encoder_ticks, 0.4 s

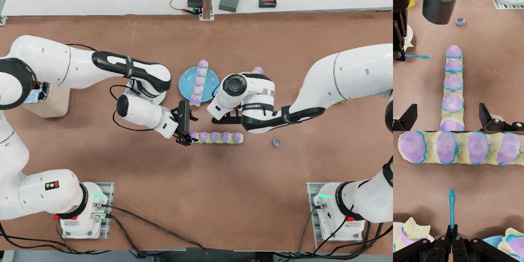R joints 18 25 35 -122 -45 145 -95, 387 -67 90, 22 0 -98, -1 100 0, 4. L joints 15 39 -56 -129 142 186 -81, 274 51 111, 2 -67 -74, -100 1 -3, 88. Camera -42 33 1046, 32 2 -95, 0 -100 -2
2248,2331,2444,655,1540,3693,962,4,2221,2493,1408,586,3665,4164,1132,88

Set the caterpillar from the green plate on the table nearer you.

2326,2441,2389,739,1476,3690,1038,0,2404,2421,1310,506,3668,4234,1135,88
